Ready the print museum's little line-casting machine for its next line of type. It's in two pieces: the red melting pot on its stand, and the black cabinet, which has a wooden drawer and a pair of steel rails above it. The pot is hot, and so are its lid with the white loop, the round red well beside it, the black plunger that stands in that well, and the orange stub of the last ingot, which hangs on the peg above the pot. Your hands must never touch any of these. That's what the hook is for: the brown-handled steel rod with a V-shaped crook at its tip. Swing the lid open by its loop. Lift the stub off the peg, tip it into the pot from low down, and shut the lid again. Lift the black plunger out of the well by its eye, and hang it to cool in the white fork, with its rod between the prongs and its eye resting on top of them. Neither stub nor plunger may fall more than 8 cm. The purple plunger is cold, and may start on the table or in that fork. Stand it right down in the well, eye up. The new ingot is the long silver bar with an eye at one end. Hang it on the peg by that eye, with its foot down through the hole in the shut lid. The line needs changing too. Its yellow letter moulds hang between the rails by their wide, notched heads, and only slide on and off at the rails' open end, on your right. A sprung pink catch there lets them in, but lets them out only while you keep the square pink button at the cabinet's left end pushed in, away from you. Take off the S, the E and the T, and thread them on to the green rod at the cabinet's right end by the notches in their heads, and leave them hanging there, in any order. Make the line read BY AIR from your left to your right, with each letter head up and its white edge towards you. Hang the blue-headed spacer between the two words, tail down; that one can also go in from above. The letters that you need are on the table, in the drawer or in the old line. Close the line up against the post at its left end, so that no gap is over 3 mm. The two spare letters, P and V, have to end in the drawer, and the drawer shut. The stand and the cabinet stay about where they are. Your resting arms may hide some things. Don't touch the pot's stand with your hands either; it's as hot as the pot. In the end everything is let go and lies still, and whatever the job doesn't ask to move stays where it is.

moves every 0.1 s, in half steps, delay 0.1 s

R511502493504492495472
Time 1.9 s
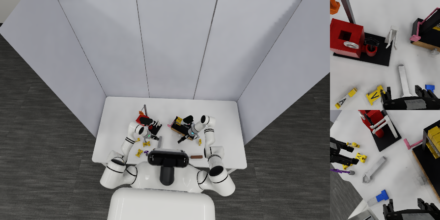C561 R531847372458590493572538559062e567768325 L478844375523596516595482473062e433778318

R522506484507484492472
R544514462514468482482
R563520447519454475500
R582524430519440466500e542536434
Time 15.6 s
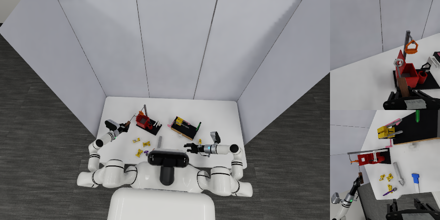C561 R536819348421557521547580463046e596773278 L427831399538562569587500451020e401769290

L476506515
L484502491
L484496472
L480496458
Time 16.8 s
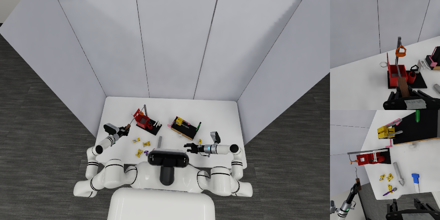C561 R536819348421557521547580463046e596773278 L433821388538561569589498454020e401767277

L541488505501506504490
L518496504
L508498502
hold
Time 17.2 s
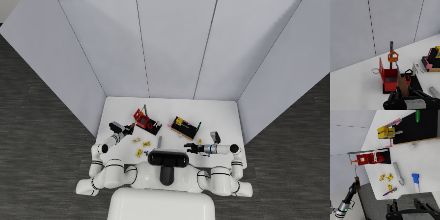C561 R536819348421557521547580463046e596773278 L440819389538562569587500451020e402769280

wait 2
L508500509
L513500519
L517500526
L518500529
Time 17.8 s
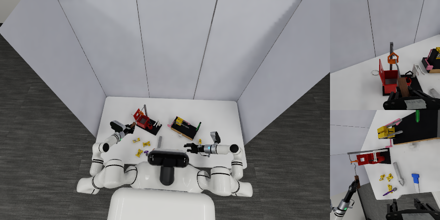C561 R536819348421557521547580463046e596773278 L441819392538562568587500451020e403770282

L518500529
L517500526
L510492516
L506482508
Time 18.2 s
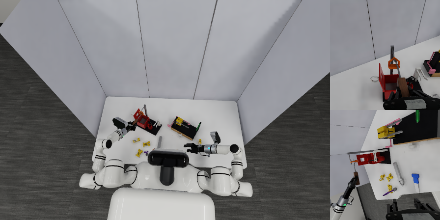C561 R536819348421557521547580463046e596773278 L444819397538562568587500451020e404771288

L501472504
L499466504
L497466501
L497468501
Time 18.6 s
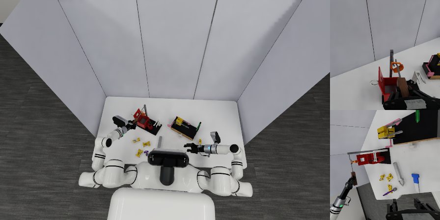C561 R536819348421557521547580463046e596773278 L445814397539562568587499451020e402770289

L492476491
L487484483
L481494473
L480496470
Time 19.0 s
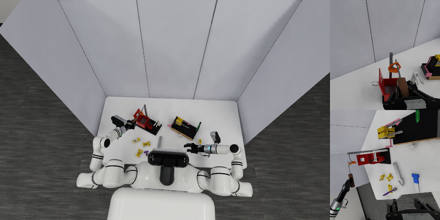C561 R536819348421557521547580463046e596773278 L444810395539562568587500451020e401769287

L483502476
L487508483
L490524493
L494540498
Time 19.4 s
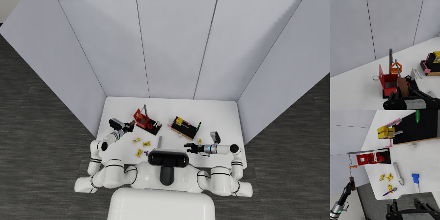C561 R536819348421557521547580463046e596773278 L441812390538562568587501451020e400768282

L497550503
L498550506
L503548511
L507546519
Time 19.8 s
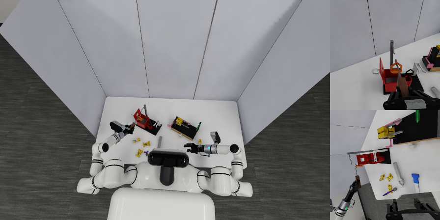C561 R536819348421557521547580463046e596773278 L440822391538562568587501451020e403770282

L511542525
L510542526
L511540525495500503490
L510540522490500505490
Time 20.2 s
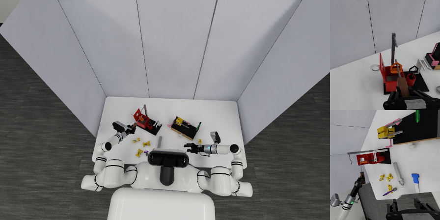C561 R536819348421557521547580463046e596773278 L441831395538563568587500451020e406773287

L509536518482500511490
L507536511474500517490
L507522511476504517490
L505514510479504514490
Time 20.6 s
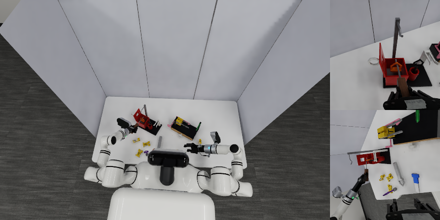C561 R536819348421557521547580463046e596773278 L443839398532575558588499452020e407773298

L500498513476502517490
L504484514470502520490
L506472521470502520490
L507474519469502519490
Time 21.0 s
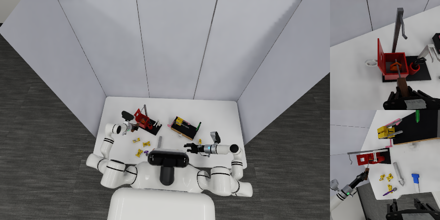C561 R536819348421557521547580463046e596773278 L444838399524588541588499452020e409769315

L507476517473502519490
L509476518479502514490
L506482514479500512490
L505482516479500512490
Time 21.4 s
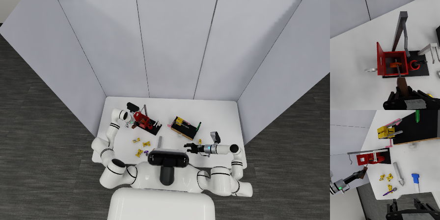C561 R536819348421557521547580463046e596773278 L446835402513596523587500451020e416759334

L507482517479502512490
L509480518479500512490
L508484513484500510490
L510488507487500506490
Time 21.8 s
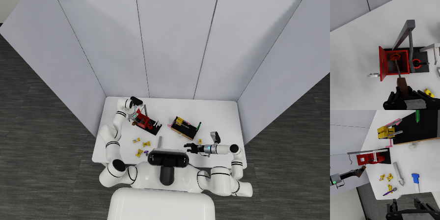C561 R536819348421557521547580463046e596773278 L446832405505600508587500451020e427749347

L503486499497500501490
L501480496505500497490
L486472485511500493490
L482462484516500490490
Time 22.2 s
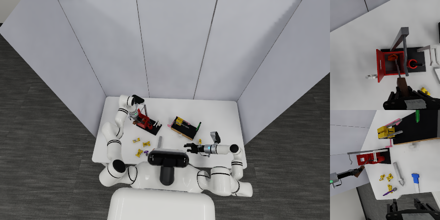C561 R536819348421557521547580463046e596773278 L448828404505600508587499451020e428747348

L478454484521502481490
L477450486521504473490
L468458481519502475490
L467468479517500478490
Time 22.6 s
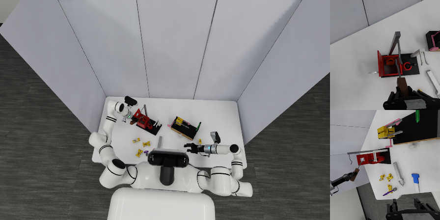C561 R536819348421557521547580463046e596773278 L445819402520596521585494448020e411753336

L461480473515498480490
L452488466511496478490
L439504453506492481490
L431514446504490482490e470526417
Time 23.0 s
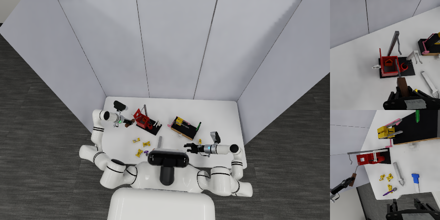C561 R536819348421557521547580463046e596773278 L437815395534589530584486448020e401758322

L435522448502492486490
L444528452502492488490
L457530469507492490490
L463528484513492492490
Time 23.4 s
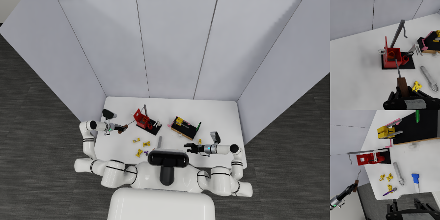C561 R536819348421557521547580463046e596773278 L425820386540585534584480450020e397762307

L475528498521492494490
L480530508527492496490
L493532523534494498490
L500532534538494500490
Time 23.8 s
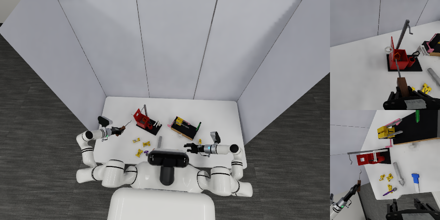C561 R536819348421557521547580463046e596773278 L420825387541576550585486450020e400768296

L506528533534494500490
L507522530527494500490
L505512523519496500490
L502508513511496499490
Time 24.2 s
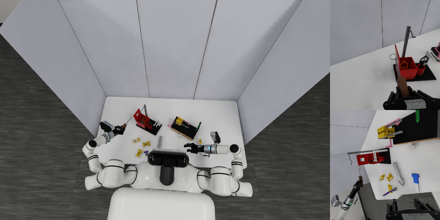C561 R536819348421557521547580463046e596773278 L422830393539564566586499450020e409775290

L498500508
hold
hold
hold
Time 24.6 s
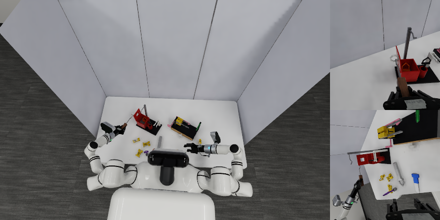C561 R536819348421557521547580463046e596773278 L422831394539562569587500451020e411776290

L503500511
L508500521
L514498528500498500490
L518500529
L527496515
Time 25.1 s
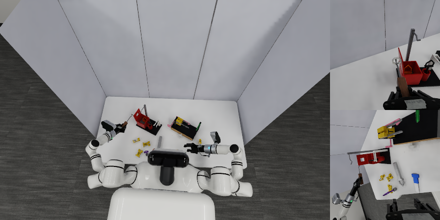C561 R536819348421557521547580463046e596773278 L423831398538562569588500452020e412777291

L532492498
L544494481
L552500470
L557510468
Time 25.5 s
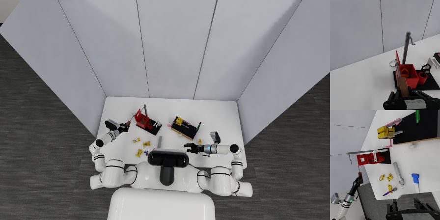C561 R536819348421557521547580463046e596773278 L430830398538561569588500452020e415778290

L553520471
L548532474
L546538475e518502470
L533542481e505498477
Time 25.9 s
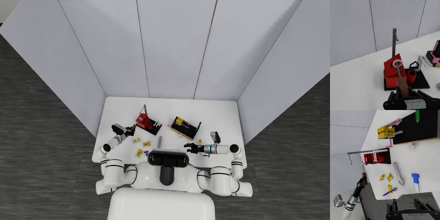C561 R536819348421557521547580463046e596773278 L441834392538562569588500452020e422781284

L521542486
L511536491
L513526494
L498510487e477490486
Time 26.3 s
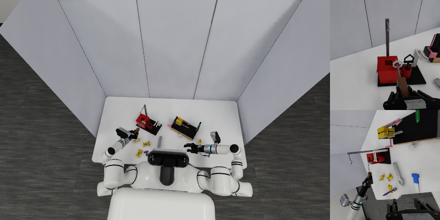C561 R536819348421557521547580463046e596773278 L445842389538562569588501452020e424781280

L490502474e466484474
L482498465
L486494464
L512492464
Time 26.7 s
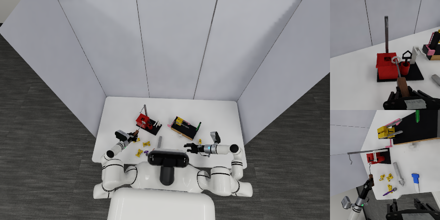C561 R536819348421557521547580463046e596773278 L443842384538561569588500452020e421779276

L528490465
L545492483e504494480
L547494503e499498497
L536496512
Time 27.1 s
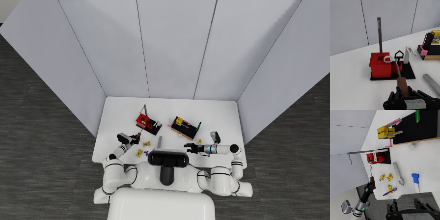C561 R536819348421557521547580463046e596773278 L449841379538562569588499453020e423778271

L524496516
L516498509
L507498504e490498505
Le487496502
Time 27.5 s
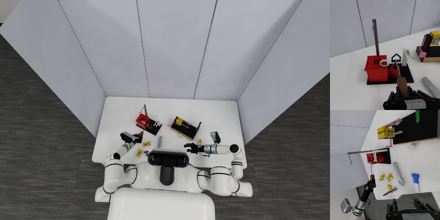C561 R536819348421557521547580463046e596773278 L454841381538562569588500452020e424779272

hold
hold
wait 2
L508500507
L512500514
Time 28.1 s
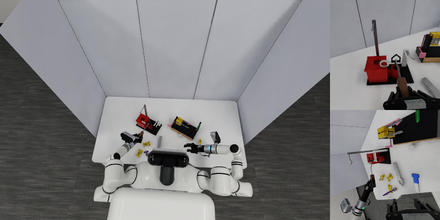C561 R536819348421557521547580463046e596773278 L454841382538562569588500452020e423779272

L518500523
L518500529e486504529
L515496524e479500527
L507492517
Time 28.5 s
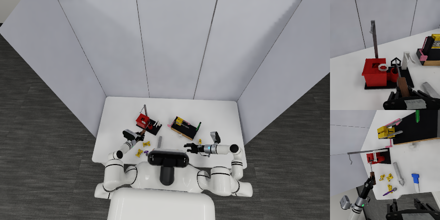C561 R536819348421557521547580463046e596773278 L457841386538562569588499452020e422780276

L501482509
L501472504
L501462504e483494501
L499462502e479492501
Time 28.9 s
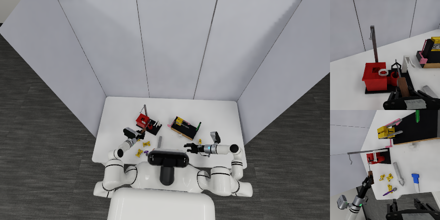C561 R536819348421557521547580463046e596773278 L458837387538562569588499452020e421779278

L499454502
L501452503
L499454504
L497460503
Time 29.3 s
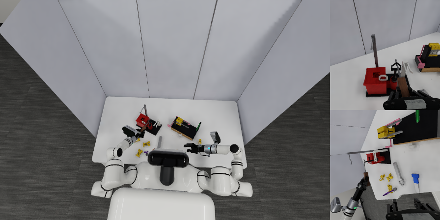C561 R536819348421557521547580463046e596773278 L458829387538562569588499452020e418778278

L499472497501504503490e475490507
L498482493501508503490e467486504
L500494481502514501490
L500496475501518498490
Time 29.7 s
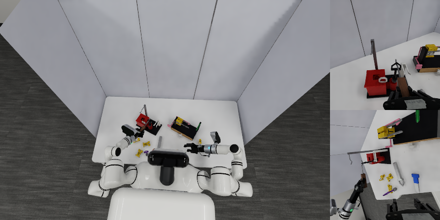C561 R536819348421557521547580463046e596773278 L458825386540562567585501448020e414776278

L503508472498516499490
L508510475500516500490
L518510483501514498490
L516510488501510498490
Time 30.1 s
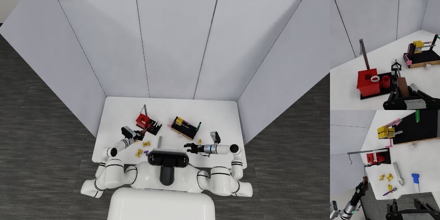C561 R536819348421557521547580463046e596773278 L460826380548562561578500438020e407772278

L521506500501506498490
L517506512500504500490
L516502522
L515502524
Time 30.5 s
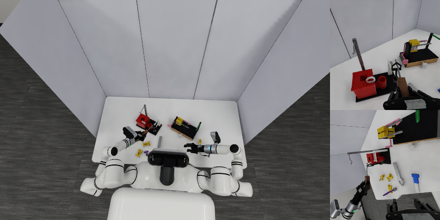C561 R536819348421557521547580463046e596773278 L463828381551563559575500434020e406772281

L517502526
L518502529
L519500531
L517500531
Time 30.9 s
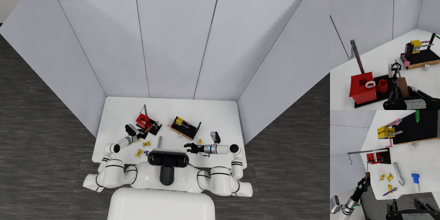C561 R536819348421557521547580463046e596773278 L466830385551563558575500434020e408774286

L512506523
L506512513
L504520506
L505524504
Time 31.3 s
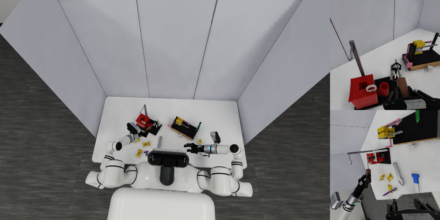C561 R536819348421557521547580463046e596773278 L467832389551563559575501434020e410776289

L503524503
L502522501
L495514490
L487504483
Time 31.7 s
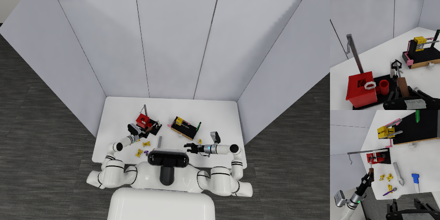C561 R536819348421557521547580463046e596773278 L467837389551562559575501434020e410776289

L474500471
L467498464
L465500464
L469498467
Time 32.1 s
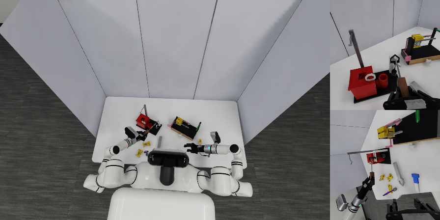C561 R536819348421557521547580463046e596773278 L463837383552562559575500434020e408774284

L480498477
L488498486
L495498496
hold
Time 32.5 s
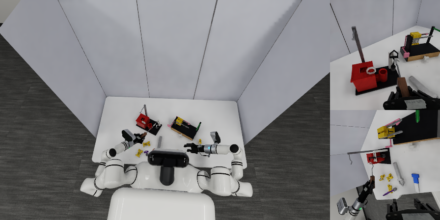C561 R536819348421557521547580463046e596773278 L459837379552562559575500434020e406772279

hold
hold
L513498494500502500490
L530498486499506502490
L570502472499516504490
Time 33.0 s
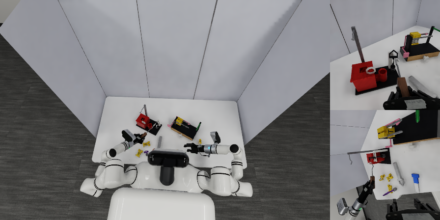C561 R536819348421557521547580463046e596773278 L460837378552563558575500434020e407772279

L598506462497524503490
L620516455497530503490
L624522454499532504490
L630530449497532501490
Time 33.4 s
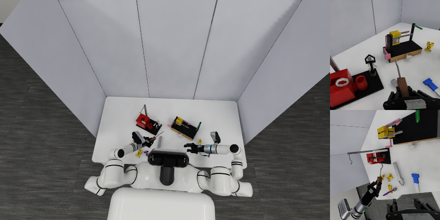C561 R536819348421557521547580463046e596773278 L479840370559566548562501422020e411776282

L627534451498532499490
L627538451499532497490
L627536453501530498490
L627536453501530496490
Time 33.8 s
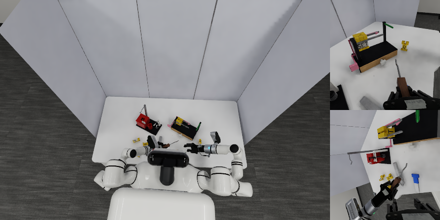C561 R536819348421557521547580463046e596773278 L504848360568566532543500410020e420780290

L627536453502530494490e542510570
L620536455500528494490e542504579
L612532458502528494490
L592528469502520494490
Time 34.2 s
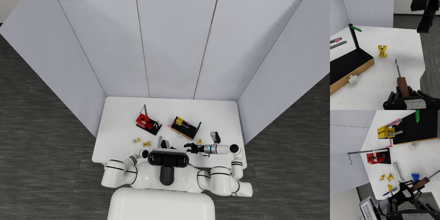C561 R536819348421557521547580463046e596773278 L528856350575564518523500403020e429783302

L574524473500514494490
L543528484499508496490e541496528
L523530495e531496522
L506528500
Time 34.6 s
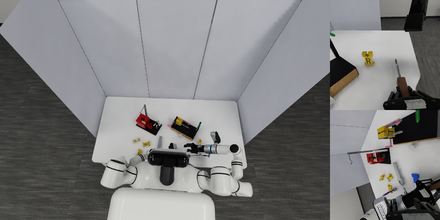C561 R536819348421557521547580463046e596773278 L540862346578562511513502401020e439783308

L507518498
L505508497
L503502499
L504498499
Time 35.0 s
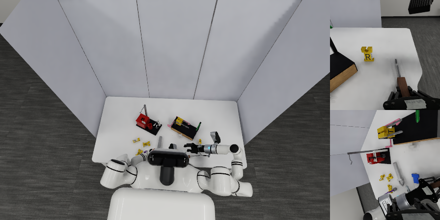C561 R536819348421557521547580463046e596773278 L540866346578562511514501401020e442782311

L505498497
L503498497
L503498497
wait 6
L500500500500500500515
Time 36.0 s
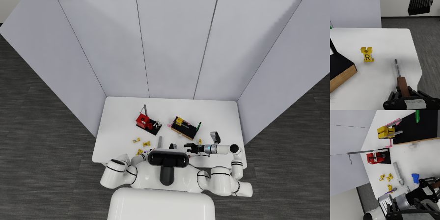C561 R536819348421557521547580463046e596773278 L540866346578561511514501401020e442782311

L500500500500500500515
L500500500500500500511
hold
hold
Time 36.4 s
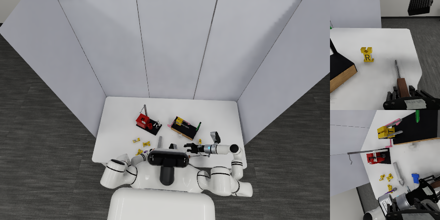C561 R536819348421557521547580463046e596773278 L541866346578561511514501401033e442782311

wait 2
L488492498
L477482495
L448476498501502504500
L432472501499502510500
